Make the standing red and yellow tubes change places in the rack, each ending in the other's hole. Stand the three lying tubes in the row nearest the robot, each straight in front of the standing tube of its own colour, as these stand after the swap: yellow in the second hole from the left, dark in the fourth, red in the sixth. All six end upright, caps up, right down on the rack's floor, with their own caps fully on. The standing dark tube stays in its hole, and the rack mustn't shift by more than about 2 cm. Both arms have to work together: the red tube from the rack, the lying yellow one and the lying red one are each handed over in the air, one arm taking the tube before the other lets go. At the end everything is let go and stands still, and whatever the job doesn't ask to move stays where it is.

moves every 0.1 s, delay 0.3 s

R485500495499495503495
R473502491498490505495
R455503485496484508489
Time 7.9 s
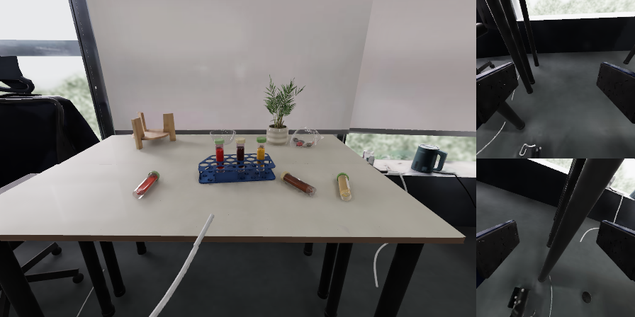C522 R600650336500539592595472512086e615629195 L402647338500536593600502499087e400632194 E500523

R442504481495480510489
R438503479496479511489
R439503479496479511489
R453503484496483508489
R466502489498487506490
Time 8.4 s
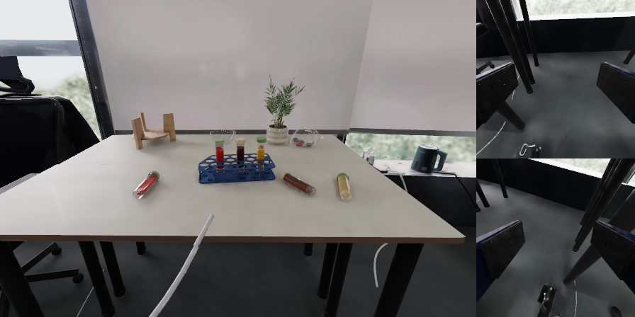C522 R577650329471542586592487537071e630623198 L402647338500536593600502499087e400632194 E500523

R484501495499494503494
R498502500e499502501
R502501502
R502501501
R502501501
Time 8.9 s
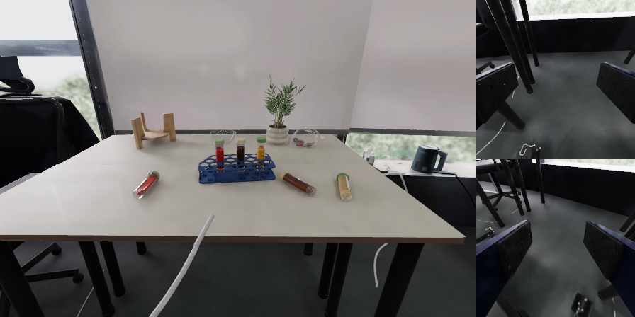C522 R558651322447541574581501558056e644618208 L402647338500536593600502499087e400632194 E500523

R502501502
R501501501
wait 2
R500493500e501492501 L500493500e500493500
R500486500e501485501 L500486500e500486500
R500482500e501482500 L500482500e500482500
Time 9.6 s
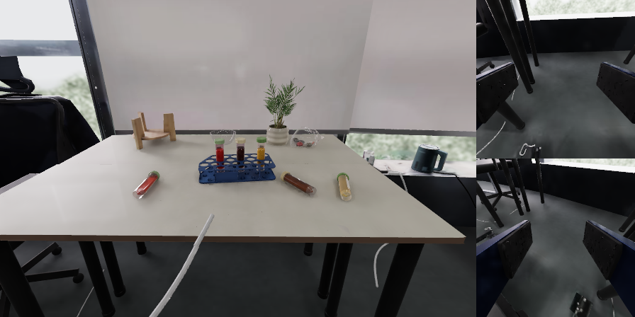C522 R558650322447541574582501558056e644618207 L402647338500536593600502499087e400631194 E500523

R500482500e500482500 L500482500e500482500
R500482500e500482500 L500482500e500482500
R500482500e500481500 L500482500e500482500
R500482500e500481500 L500481500e500481500
R500482500e500482500 L500481500e500481500
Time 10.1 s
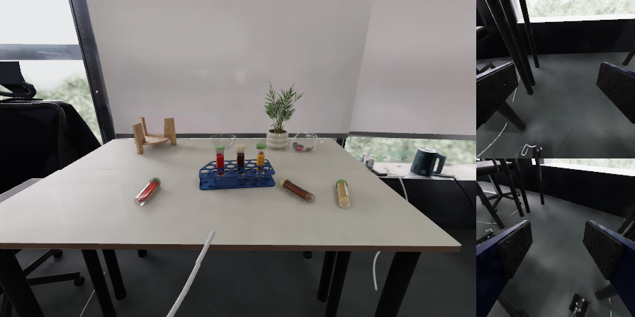C522 R558642323446541574581500558056e644610209 L400638337499536593600503500087e400623193 E500523

R500481500e500482500 L500482500e500482500
R500482500e500482500 L500482500e500482500
R500482500e500482500 L500482500e500482500
R500482500e500482500 L500481500e500482500
R500482500e500481500 L500481500e500481500
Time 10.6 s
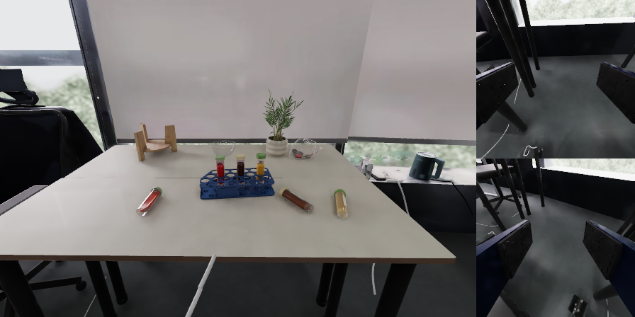C522 R560649326447541575582500558056e645617211 L403646342500536593600502499087e401631198 E500523

R500482500e500481500 L500481500e500481500
R500481500e500482500 L500482500e500482500
R500481500e500482500 L500482500e500482500
R500482500e500482500 L500482500e500482500
R500482500e500482500 L500482500e500481500
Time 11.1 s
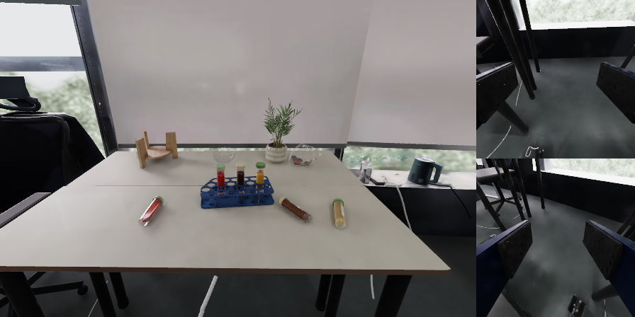C522 R561652323448541575583500556056e645620206 L405648341502536593600502497087e401633197 E500523

R500482500e500482500 L500482500e500481500
R500482500e500481500 L500481500e500481500
R500482500e500482500 L500481500e500482500
R500481500e500482500 L500482500e500482500
R500482500e500482500 L500482500e500482500
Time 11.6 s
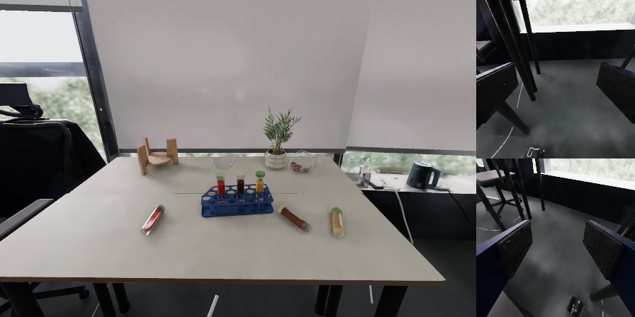C522 R563650325447541574581500558056e649618211 L406647339499536593600502500087e406632195 E500523

R500482500e500482500 L500482500e500481500
R500482500e500482500 L500482500e500481500
R500481500e500482500 L500482500e500482500
R500481500e500482500 L500482500e500482500
R500482500e500482500 L500481500e500481500
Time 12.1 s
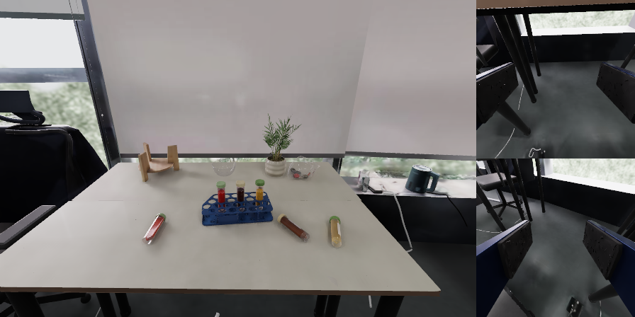C523 R559649319447541575582500557056e643617204 L402646335501536593600502498087e399631191 E500523

R500482500e500481500 L500481500e500481500
R500482500e500482500 L500482500e500481500
R500482500e500482500 L500482500e500482500
R500482500e500482500 L500482500e500482500
R500482500e500482500 L500482500e500482500
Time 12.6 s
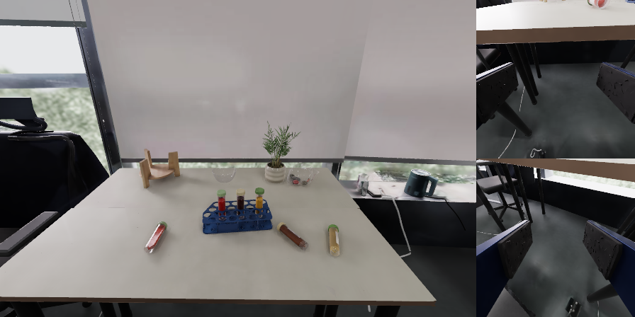C522 R558648323448541575582500557056e643615207 L401644339501536593600502498087e399629195 E500523

R500481500e500482500 L500481500e500482500
R500481500e500482500 L500482500e500481500
R500482500e500481500 L500482500e500481500
R500482500e500481500 L500481500e500481500
R500482500e500482500 L500481500e500482500
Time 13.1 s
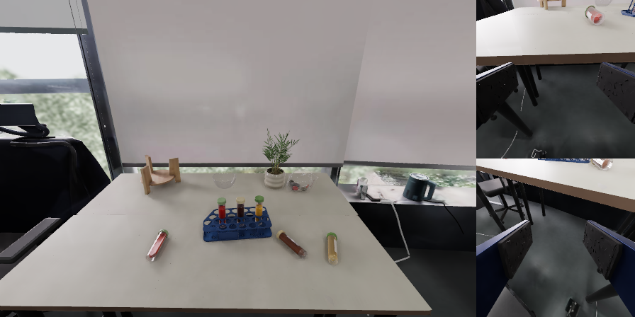C522 R558649323448541575582500557056e642616208 L401645339501536593600502498087e398630196 E500523

R500482500e500482500 L500482500e500482500
R500482500e500482500 L500482500e500482500
R500481500e500482500 L500482500e500481500
R500482500e500482500 L500482500e500481500
R500482500e500482500 L500481500e500482500
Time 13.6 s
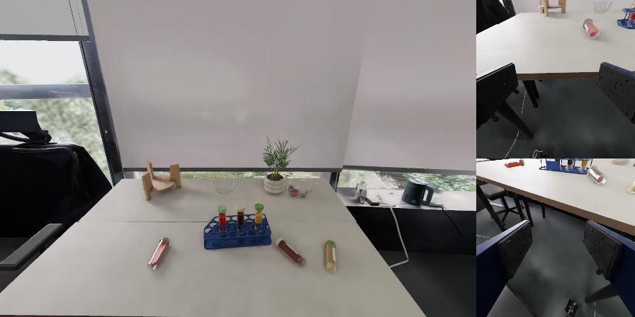C522 R557644323448541575582500557056e641611207 L400640340501536593600502498087e397625196 E500523

R500482500e500482500 L500481500e500482500
R500482500e500482500 L500482500e500481500
R500481500e500481500 L500482500e500481500
R500481500e500482500 L500482500e500482500
R500482500e500482500 L500482500e500482500
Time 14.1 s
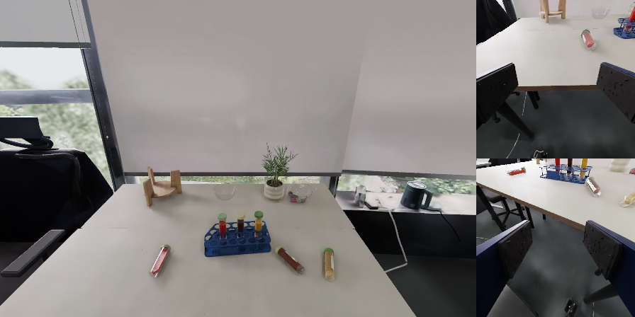C522 R558648321448541575582500557056e642616206 L401644338501536593600502498087e398629195 E500523

R500482500e500482500 L500482500e500482500
R500484500e500484500 L500484500e500484500
R499492500e500491500 L500491500e500491500
R500497500e500497500 L500497500e500497500
Re500499499 Le500499500
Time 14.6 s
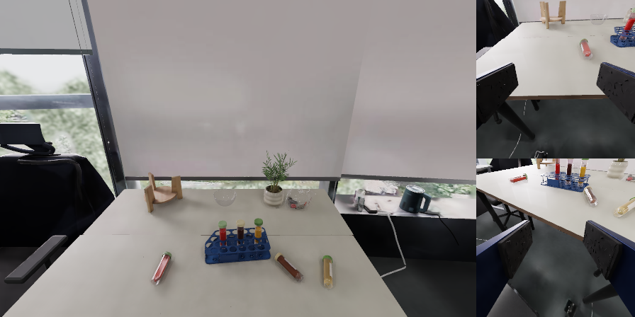C522 R557645324447541574582500558056e642613209 L400641339500536593600502499087e398627195 E500523

Re500499500 Le500500500
Re500499500 Le500499500
hold
hold
hold
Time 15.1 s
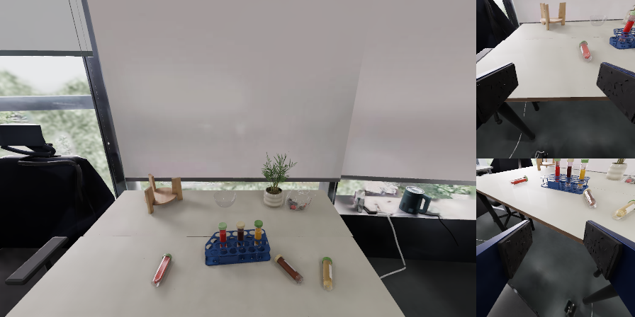C522 R560647328448541575583500556056e643615212 L403644346502536593600502497087e399629202 E500525

hold
E500637
E500637
E500594
E500528
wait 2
B505500500
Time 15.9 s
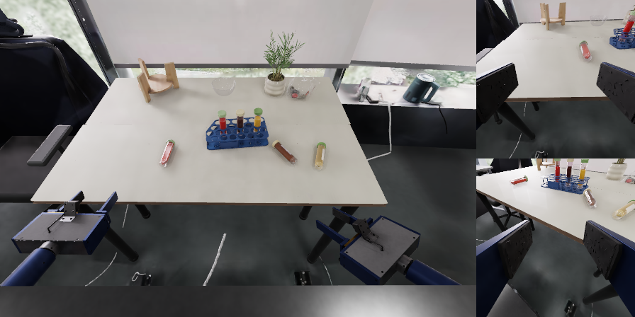C549 R557640320448541575583500556056e641608204 L400637337502536593600502497087e397622194 E500550

B510501500
B515501500
B518501500
B519502500
B519502500
B519502500
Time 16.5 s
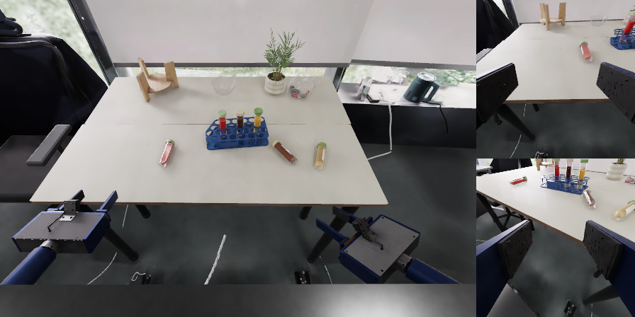C550 R557640320448541575583500557056e641608203 L400637337502536593600502497087e397622194 E500550

B519502500
B518502500
B518502500
B518503500
B519503500
